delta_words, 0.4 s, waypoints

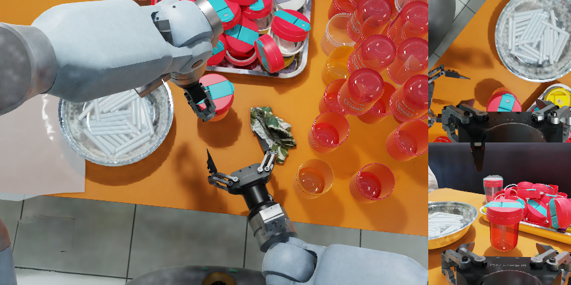R 33 1144 264, -35 34 88, 93 0 37, 103. L -46 1033 322, 1 100 2, -56 -1 83, 103. Camera 1228, 0 98 22, 100 0 0

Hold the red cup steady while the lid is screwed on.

done
